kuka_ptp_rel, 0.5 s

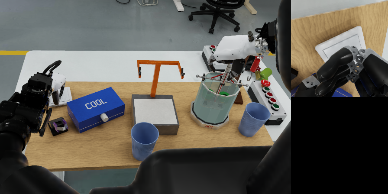R joints 77 -42 34 92 -119 48 13, 460 -154 256, -10 13 -99, 73 68 2, 41, tips -47 121 180, -51 183 196, -54 128 145, -73 134 134, -93 140 125. L joints -51 32 -38 -43 122 -10 -5, 580 345 55, 18 -24 -95, 96 -17 22, 0, tips 35 119 188, 36 156 198, 41 122 149, 63 127 142, 84 130 134. Camera -116 200 742, 70 -16 -70, -12 -99 10

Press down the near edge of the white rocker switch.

R: PTP_REL {A1 8.12, A2 -1.58, A3 -10.79, A4 0.75, A5 -7.11, A6 -2.57, A7 -2.18}
R: GRIP(36.0)
R: SET_index({index_x -0.2, index_y -1.0, index_z 0.0})
L: PTP_REL {A1 0.06, A2 0.17, A3 -0.07, A4 -0.34, A5 -0.10, A6 -0.13, A7 0.06}
